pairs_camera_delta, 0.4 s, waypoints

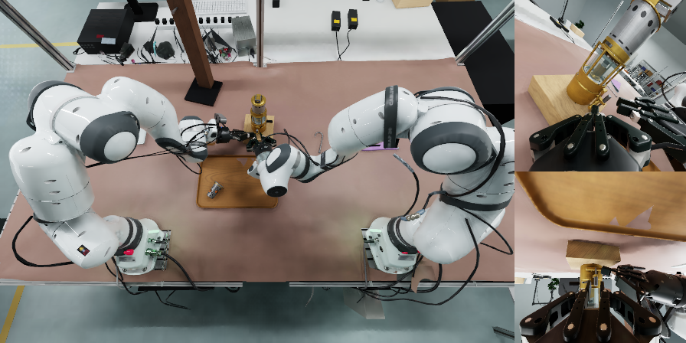R 3 -162 932, -19 -66 73, -98 20 -7, 21. L -27 -176 983, 94 -6 34, 33 41 -85, 0. Camera 935, -1 -35 -94

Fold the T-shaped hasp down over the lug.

R: position x=+3 y=-4 z=-9 rotation rx=+0.6 ry=-0.1 rz=-0.2 grip=-1 | L: position x=-35 y=+2 z=-14 rotation rx=+0.4 ry=+0.0 rz=-0.5 grip=+15
